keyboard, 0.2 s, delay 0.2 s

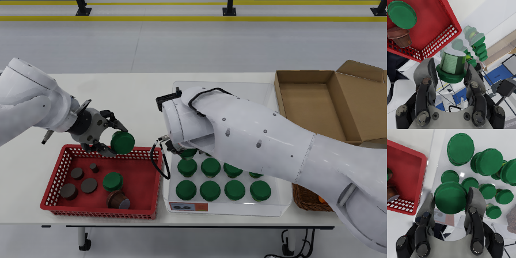R -28 616 375, -11 94 32, 95 0 32, 59. L -195 562 364, 43 88 18, 51 -40 76, 54. Camera 773, -1 82 57, 100 2 0

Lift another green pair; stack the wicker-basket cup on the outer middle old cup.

R> f1 x11 L> d1 r6 s1 q3 l3 x10
